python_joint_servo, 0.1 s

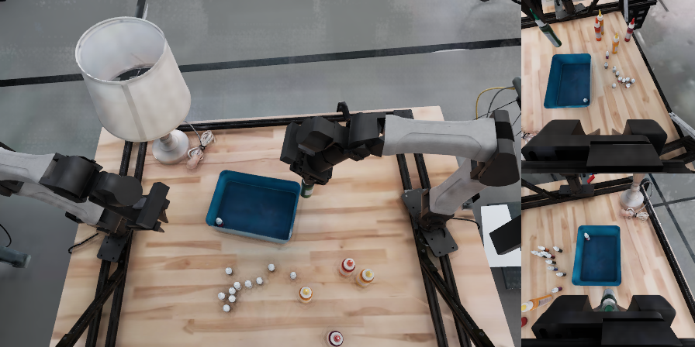R joints -30 86 79 -50 0 1, 66 -118 198, 10 53 -84, 98 -21 -2, 18. L joints -1 57 63 -62 1 0, -57 252 222, -16 -55 -82, -96 26 1, 22. Camera -315 -61 1001, 45 8 -89, 0 -100 -9
right.servo_j([-0.517, 1.499, 1.377, -0.876, -0.006, 0.017])
right.gripper.move(0.018)
left.servo_j([-0.024, 0.986, 1.101, -1.076, 0.013, 0.001])
left.gripper.move(0.022)

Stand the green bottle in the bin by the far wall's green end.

right.servo_j([-0.507, 1.725, 1.633, -0.912, -0.008, 0.012])
right.gripper.move(0.000)
